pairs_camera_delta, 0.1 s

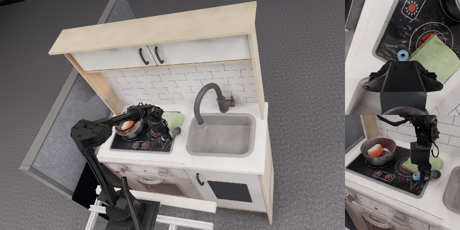R -20 70 1088, 33 56 76, -26 -72 64, 35. Camera 896, -32 -56 -76

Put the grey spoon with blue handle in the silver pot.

position x=+2 y=+3 z=+4 rotation rx=+0.2 ry=-0.1 rz=-0.1 grip=+1
